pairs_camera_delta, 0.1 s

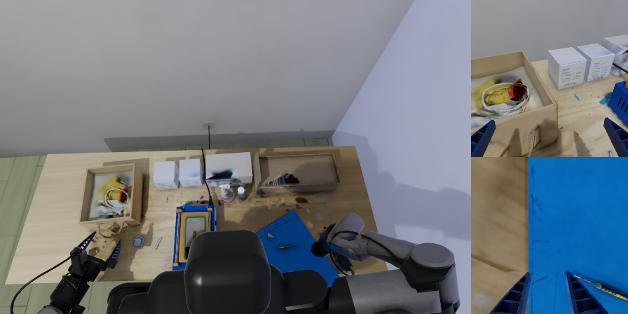R 333 359 1078, 0 45 89, -83 50 -25, 34. L -474 301 982, 27 -71 65, 96 23 -15, 101. Camera 1205, -1 -45 -89

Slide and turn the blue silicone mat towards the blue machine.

R: position x=+21 y=+6 z=-5 rotation rx=-0.4 ry=+1.4 rz=+1.6 grip=-1
